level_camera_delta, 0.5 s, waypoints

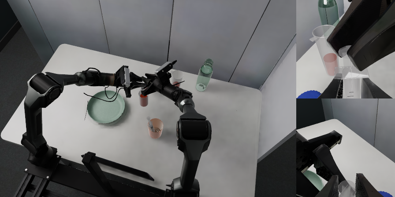R -12 893 656, -68 29 68, 73 9 68, 17. L -31 933 658, 93 33 13, 14 1 -99, 16. Camera 1119, 0 85 52, 100 0 0

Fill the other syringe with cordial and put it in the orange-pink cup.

R499530498499499496483 L503483498499500495484
